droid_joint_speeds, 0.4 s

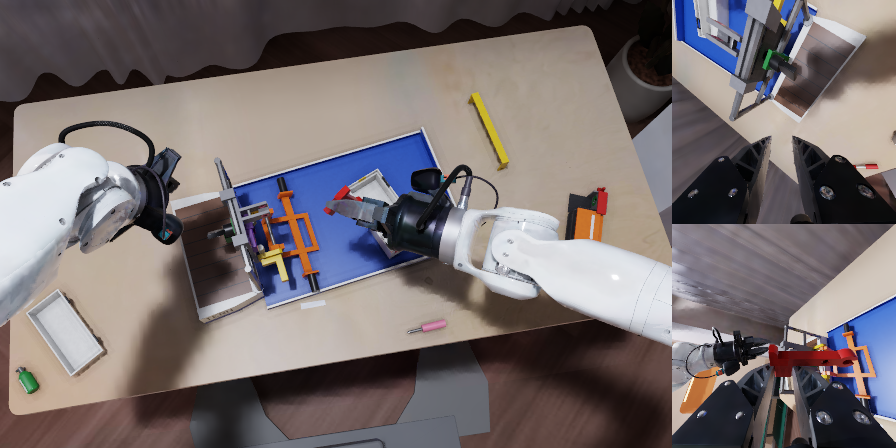R joints -6 -25 -20 -113 145 6 10, 440 -26 247, 47 84 -26, 14 -37 -92, 20. L joints -42 -52 65 -97 -14 -9 -34, 512 227 218, 36 -12 -93, -59 74 -32, 22. Camera 172 15 999, 31 -4 -95, -14 -99 0

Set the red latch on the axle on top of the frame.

[-0.39, -0.40, 0.21, -0.10, 0.22, -0.88, 0.09, 1.00, 0.00, 0.00, 0.00, 0.00, 0.00, 0.00, 0.00, 0.75]
